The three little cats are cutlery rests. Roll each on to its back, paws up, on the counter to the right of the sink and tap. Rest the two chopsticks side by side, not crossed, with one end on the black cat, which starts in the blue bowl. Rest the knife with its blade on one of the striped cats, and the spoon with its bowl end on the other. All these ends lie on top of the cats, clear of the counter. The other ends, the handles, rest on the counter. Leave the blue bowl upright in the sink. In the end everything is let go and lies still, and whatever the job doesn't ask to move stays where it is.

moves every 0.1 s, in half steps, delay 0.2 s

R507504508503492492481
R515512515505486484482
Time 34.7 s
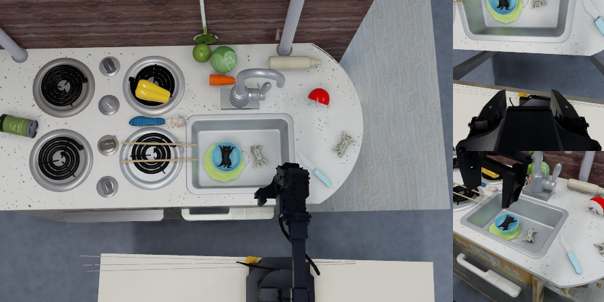C579 R518787281484598488401484496056

R527522518504476468489
R534536520501468456500
R538538527502458448500
R541536533502452446500
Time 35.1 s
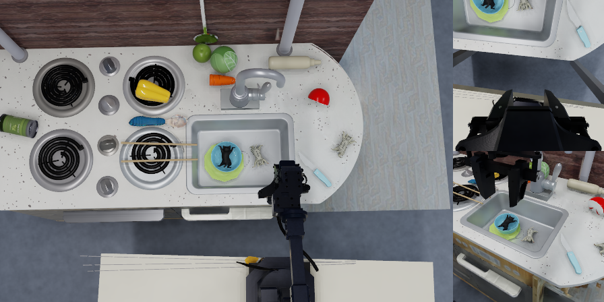C579 R523789283503599489401502483039

R541536533498450446500
R541536533496448446500
R538538531492444448500
R536536531488444449500
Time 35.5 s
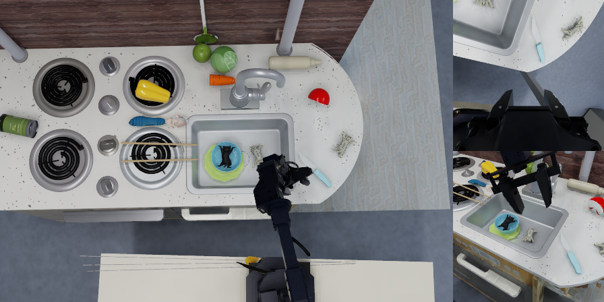C579 R532794291545590500421540454039

R535534534486444451500
R535532536485442453500
R539532533481444457500
R542534531477446462500
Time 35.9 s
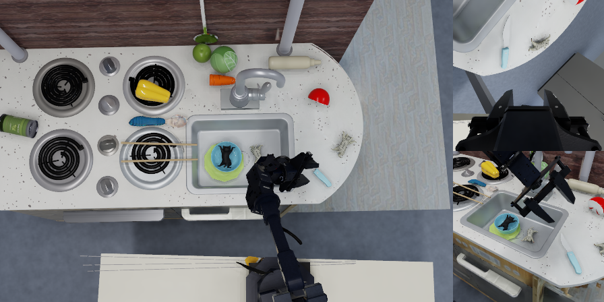C579 R540798299571567521466560427039

R544534527475448464500
R548534523473450466500
R548536521470450472500
R549540516468452474500
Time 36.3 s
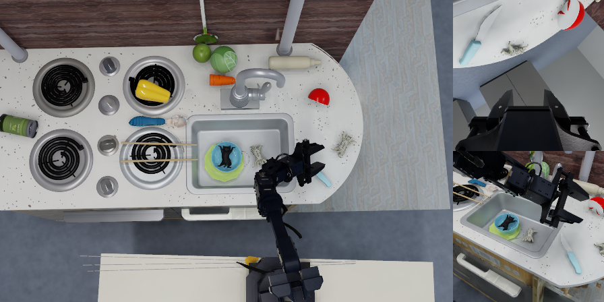C579 R546801309575547547518553417039

R553538514468456476500
R553542512466458480500
R555536514468460480500
R557532516470460480500
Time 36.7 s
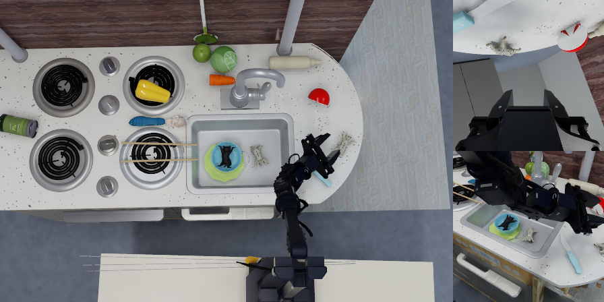C579 R553806316563542566560529425039

R551538512473468484500
R546542505477478490500
R532546498484488495500
R523544492492498499500
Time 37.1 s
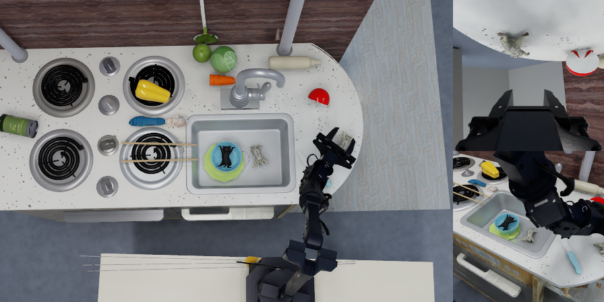C579 R560811321548545575583505444039

R513530491
R509516491
R509506491500506504500
R509506491500506504500
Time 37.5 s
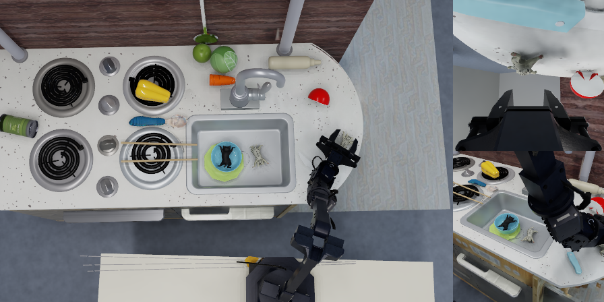C579 R563817321545548575586498449039

R509506491
R509508491
R508504493
R502504496
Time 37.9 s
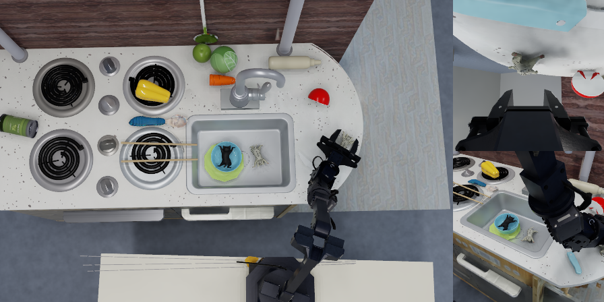C579 R563817321546548575585499448039

R502504496
hold
hold
hold
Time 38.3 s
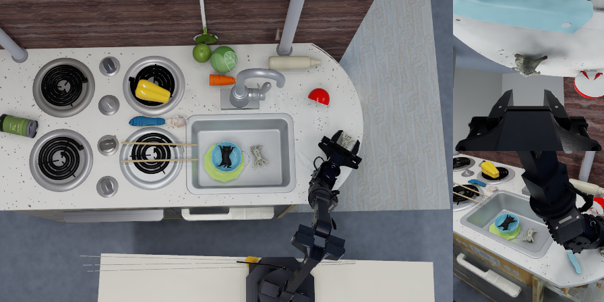C579 R564817321546548574585500447039

hold
R497516492496500500500
R497534484494500502500
R497536492
R500532500500500500500
R500522504
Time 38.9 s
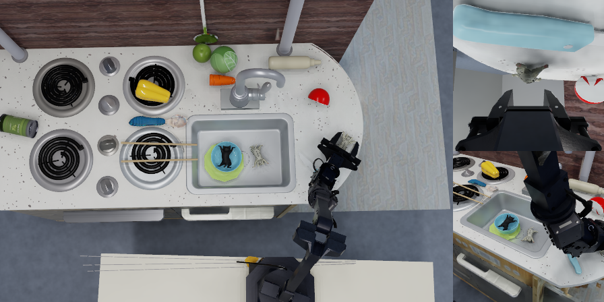C579 R564821320546549574585500447039

R500520500
R500508502
hold
hold
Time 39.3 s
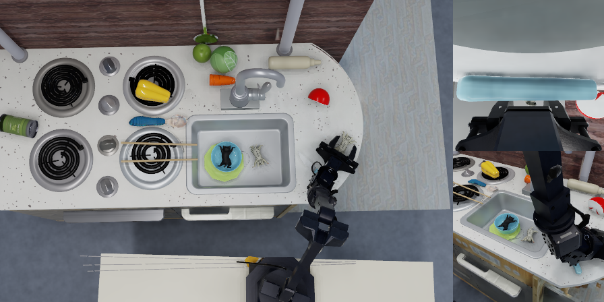C579 R564826319546550573585499447039

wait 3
R500500500500500500494
R498500500500500500494
R500500500500500500488
R500500500500500500488
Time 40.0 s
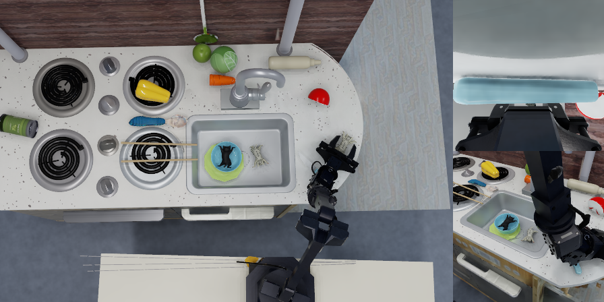C579 R564826320546550574585500447037

R500500500500500500488
R500500500500500500488
R500500500500500500488
R500500500500500500488
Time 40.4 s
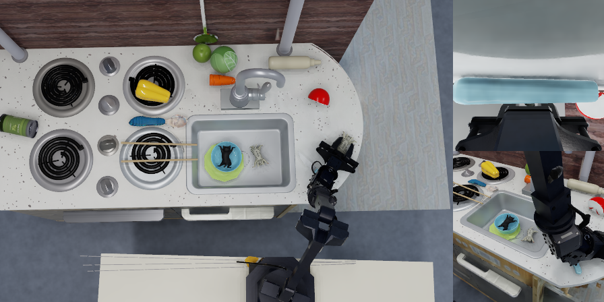C579 R564826320546550574585500447023

R500500500500500500494
R500502498498500500494
R500500500500500500494
R500500500500500500504
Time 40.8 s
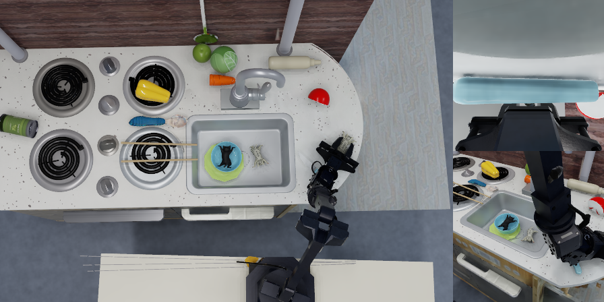C579 R564825320546549574585500447023

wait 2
R496488496498500502500
R491476493496502502500
R494458496511516515500
R496448502526528528500
R495464510539536537500
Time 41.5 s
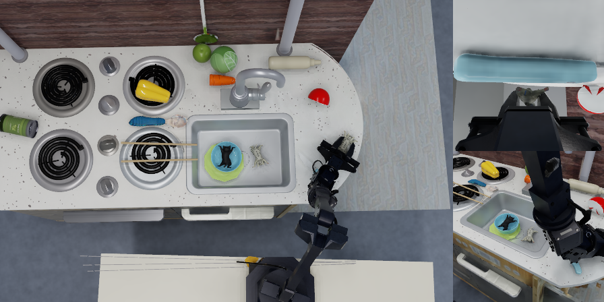C579 R564823319548549573583502444023

R495482514545542541500
R495492512545544541500
R493494513547544539500
R491496511549542539500
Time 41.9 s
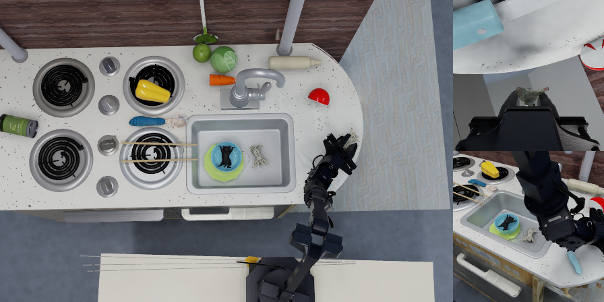C579 R565817320555545571558540429023

R491498511549542539500
R491498509551540538500
R489496511553540536500
R489498509553540534500
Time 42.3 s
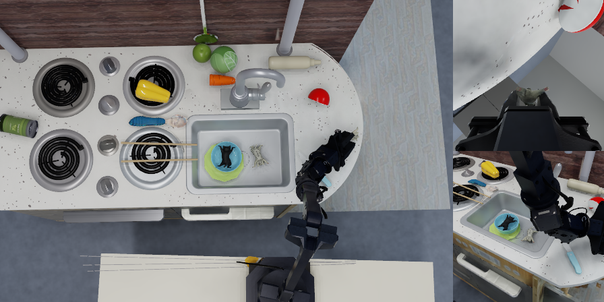C579 R565816321565538566518577438023

R487498511554538532500
R489500509556538532500
R489500509558540532500
R491502509558540528500
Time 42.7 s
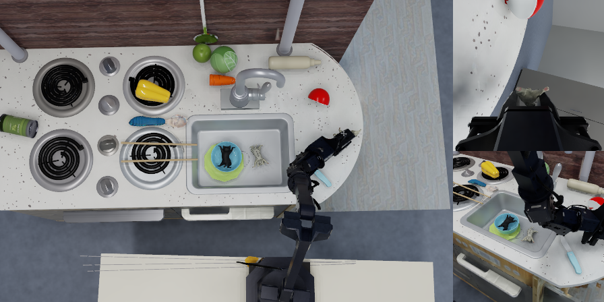C579 R564815322575532558480595474023

R491502509558538526500
R492504507558538526500
R494502506560540526500
R495502508562540522500
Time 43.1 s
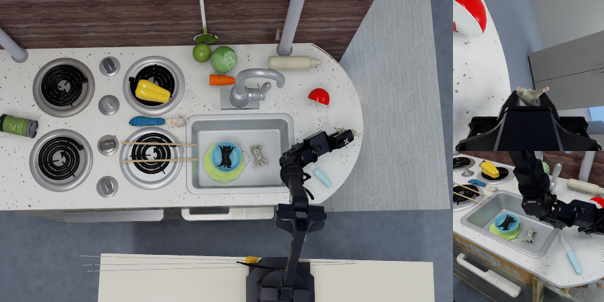C579 R564816323584526547459588524023

R495502508562540520500
R494506506562540520500
R496504506563540517500
R496506506563540513500
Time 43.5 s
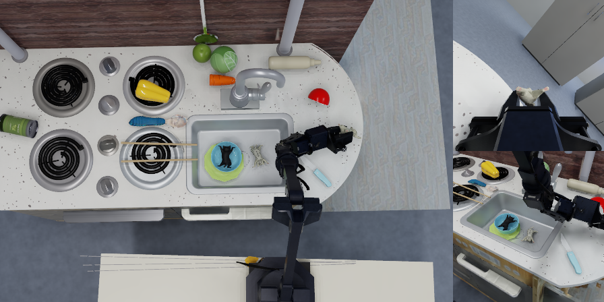C579 R564816324592524531461558571023

R496510506561540514500
R494518504549532510500
R494524504536524505500
R494528502522514502500
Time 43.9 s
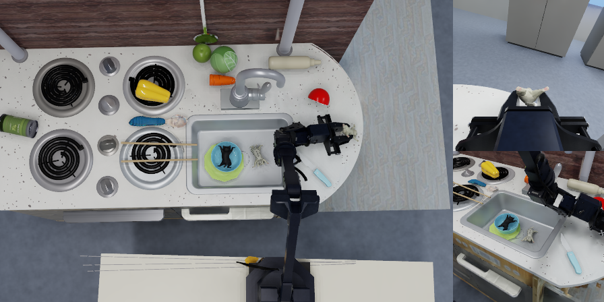C579 R565818324596525515481516597023

R494528502512508501500
R494520502504502500500
R494514504502498498500
R494506504
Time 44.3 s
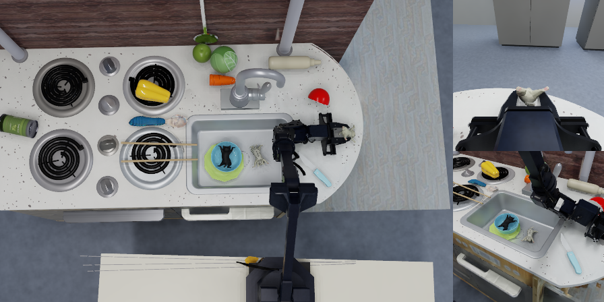C579 R565823325596525509491501600023

R494502502
R494498504
R494498504
R496496502
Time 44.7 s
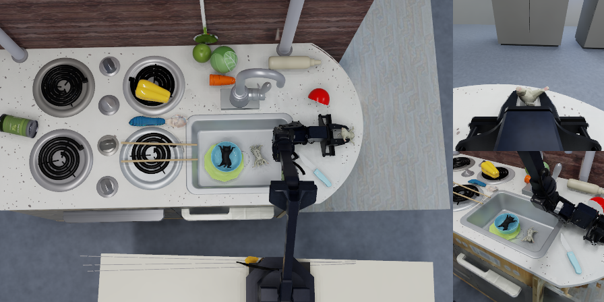C579 R565824324596525508491501600023

hold
hold
hold
hold
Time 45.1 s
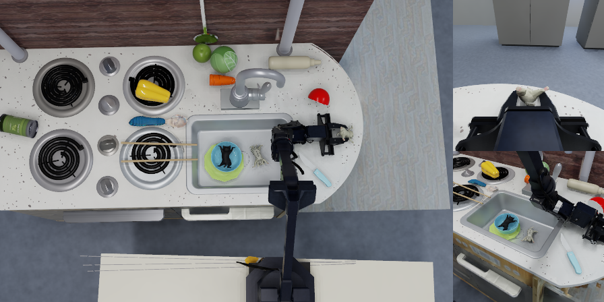C579 R564824325596525509491500600023

R500500500500500500522
R500500500500500500522
R500500500500500500515
hold
hold
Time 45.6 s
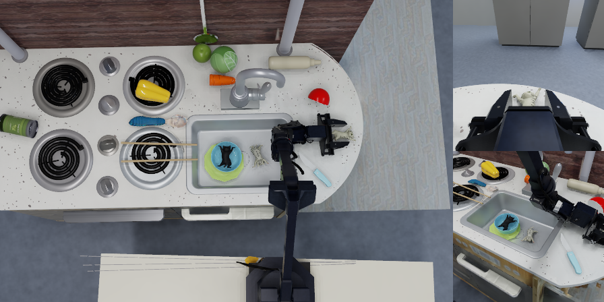C579 R564824325596525509491500600042

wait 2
R496486494498502502500
R489468489496504504500
R479460482505514518500
R470460474512526533500
R465474466517536547500
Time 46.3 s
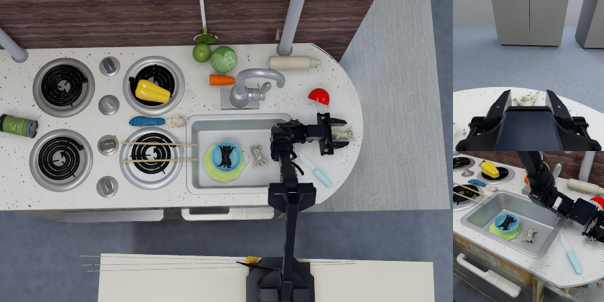C579 R563821324596527506494499600043

R469484460520544557500
R465490456522544559500
R462486453524544558500
R468488450522548559500
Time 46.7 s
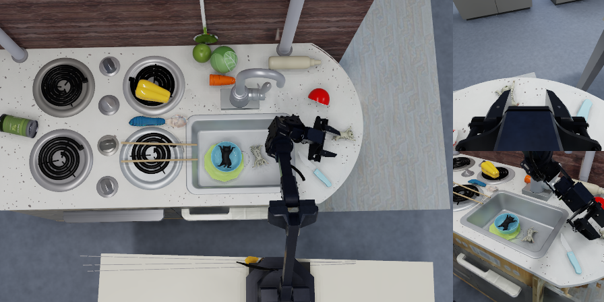C579 R555817316581557486523491597043

R473488454522550559500
R481494461520544551500
R490496467519540541500
R496518478512528525500
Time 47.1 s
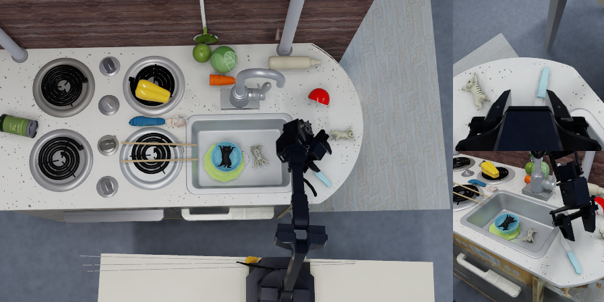C579 R548816306544586475558494582043

R501536488505518514500
R502526494503510508500
R502514496
R502504500
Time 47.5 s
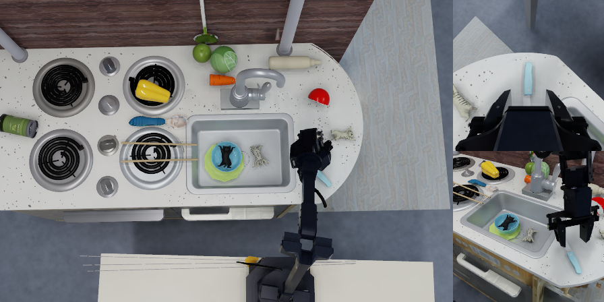C579 R546818302526593475570500571043

hold
R502504500
hold
hold
hold
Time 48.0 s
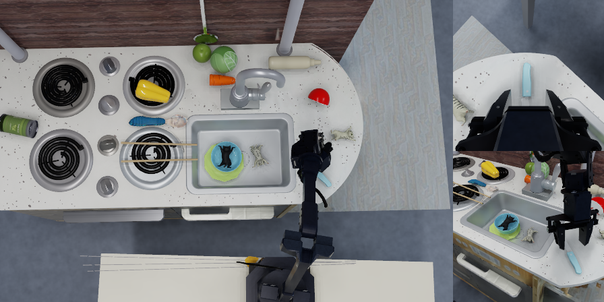C579 R546819302525594475571500570043

hold
hold
R513510491500496498488
R527518480500494498488
R525530480498498498493
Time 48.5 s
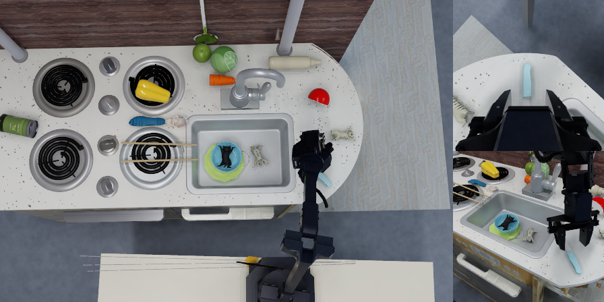C579 R547820302524594475571500570041

R517540487
R506536494
R502526496
R502512500
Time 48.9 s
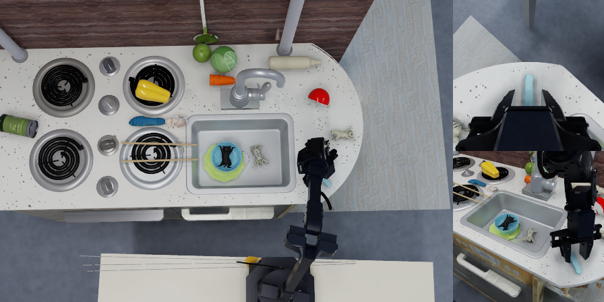C579 R550826299524594476571500570032

R502504500
R502504500
R502504500
R502504500
R502504500
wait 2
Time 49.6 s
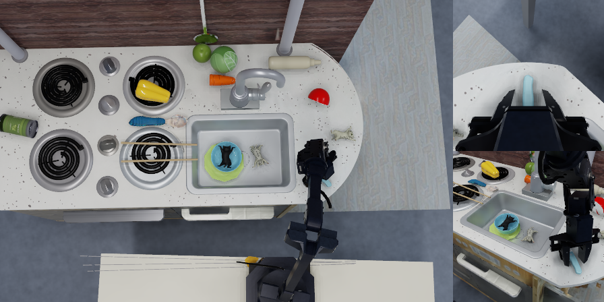C579 R550827299524594475571500570032

R500502500500500500494
R500502500500500500494
R502502500500500500488
R500502500500500500488
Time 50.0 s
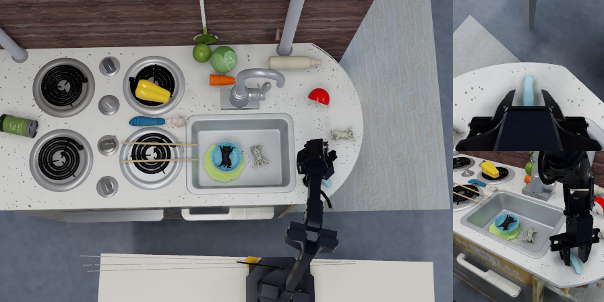C579 R550827299525594476571500571030

R500502500500500500488
R500502500500500500489
R502502500500502500491
R500502498500502500492
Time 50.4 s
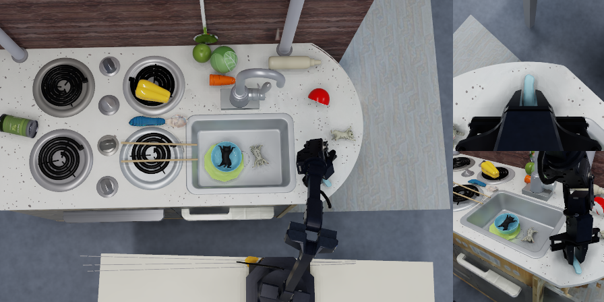C579 R550827299525594476571499571016

R500502498500500500495
R502502498500500500495
R500502500500500500504
hold
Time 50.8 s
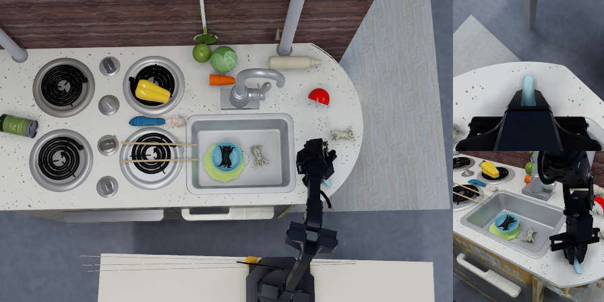C579 R550827299525594476571499571014

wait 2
R498478504502498502500
R499456512504496504500
R499440520501476510500
R500430528499456516500
R503446544503442520500
R504466548502432522500
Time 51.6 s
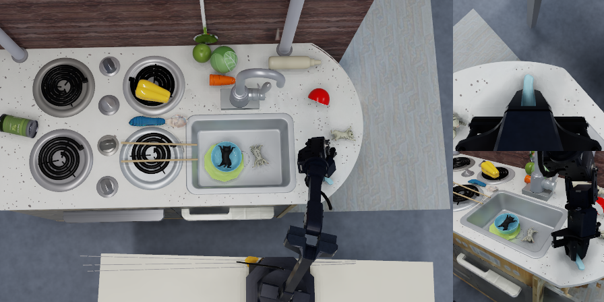C579 R550824300524594476564503576014

R504476550501428520500
R506478554503428518500
R508484560505426516500
R513486563505426516500
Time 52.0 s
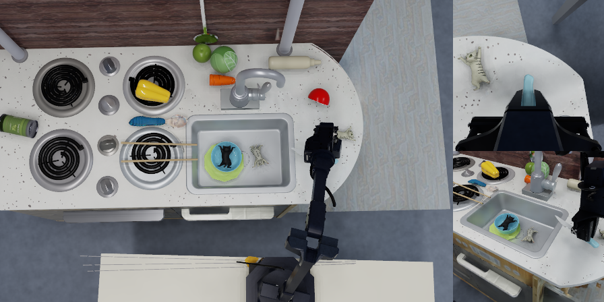C579 R551817310519598488514510599014

R519492567507428512500
R523496570509428509500
R525500566509426507500
R525500562509426507500
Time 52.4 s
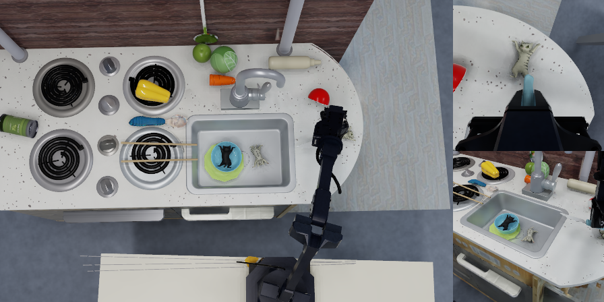C579 R553817322513599498460508591014

R524498552510426505500
R525498544510426503500
R525498536510426501500
R524496532510426499500
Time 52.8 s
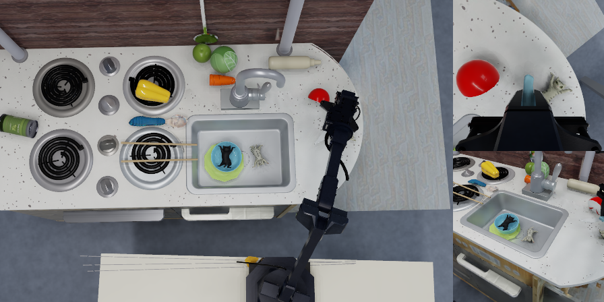C579 R558819332507600507417502556014

R520502525510440499500
R515512519510454499500
R507520508504472502500
R500526500500484502500
